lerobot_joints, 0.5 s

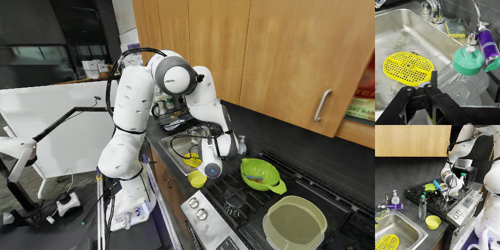R joints -27 22 16 -147 109 128 9, 480 81 141, 54 70 -46, 79 -61 0, 65. Camera 3 -529 763, 40 79 -46, 88 -47 -5
{"j1.pos": -27.4, "j2.pos": 22.0, "j3.pos": 16.1, "j4.pos": -146.6, "j5.pos": 109.3, "j6.pos": 127.9, "j7.pos": 9.1, "grip.pos": 73}

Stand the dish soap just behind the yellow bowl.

{"j1.pos": -27.3, "j2.pos": 22.0, "j3.pos": 16.1, "j4.pos": -146.6, "j5.pos": 109.4, "j6.pos": 128.3, "j7.pos": 9.1, "grip.pos": 100}
